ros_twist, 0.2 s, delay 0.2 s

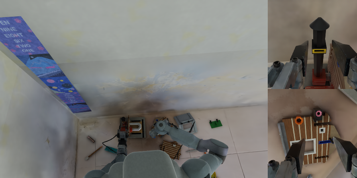R 350 -174 106, 19 -3 -98, 82 55 14, 46. L 385 105 204, 95 -7 -29, -7 -100 1, 36. Camera 64 36 1572, 41 -3 -91, -8 -100 -1

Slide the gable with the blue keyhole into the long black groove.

right_twist: {linear: {x: -0.018, y: -0.127, z: -0.066}, angular: {x: -0.25, y: 0.09, z: -0.07}}
right_gripper: {position: 0.047}
left_twist: {linear: {x: 0.000, y: 0.000, z: 0.000}, angular: {x: 0.00, y: 0.00, z: 0.00}}
left_gripper: {position: 0.036}
